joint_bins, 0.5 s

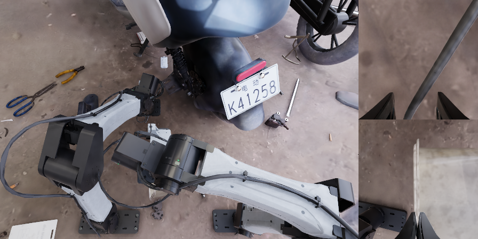R joints 71 85 87 -73 9 64, 133 61 219, 26 25 -93, 12 -97 -23, 5. L joints -18 107 74 -31 -9 -18, 426 115 73, 46 1 -89, 2 -100 0, 39. Camera 1 -1 710, 51 -1 -86, -1 -100 1

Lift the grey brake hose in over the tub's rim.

128 128 128 128 128 128 0 128 128 127 129 128 128 0
